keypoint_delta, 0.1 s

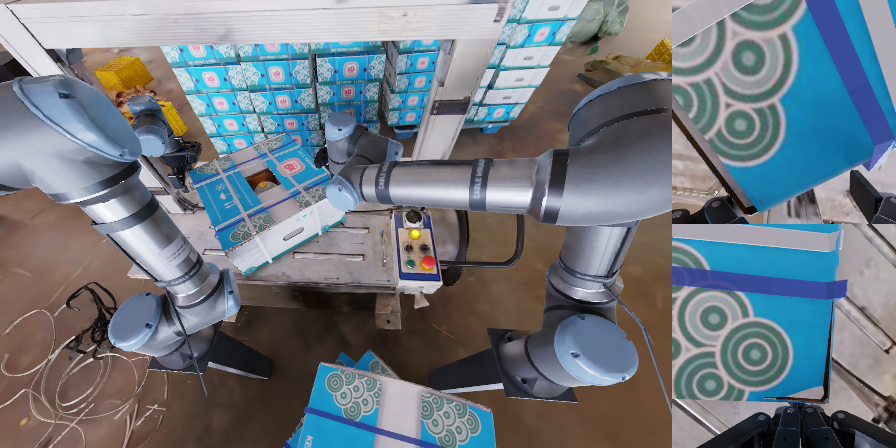R 2 618 567, 1 99 13, 78 -9 62, 0. L -592 628 676, -9 100 -2, 11 -1 -99, 88. Camera 757, -3 80 60, 100 4 0

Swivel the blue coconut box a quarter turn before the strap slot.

R502499504500500501500500502 L499499490504498501500502491
